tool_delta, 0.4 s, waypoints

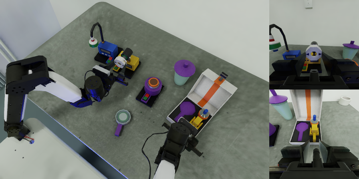R 213 750 238, 53 64 55, 72 0 -70, 30. L -66 690 528, 47 0 88, 88 0 -47, 52. Camera 821, 0 87 50, 100 0 0

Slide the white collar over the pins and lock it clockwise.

R500500500500500500501 L500501506499500501489
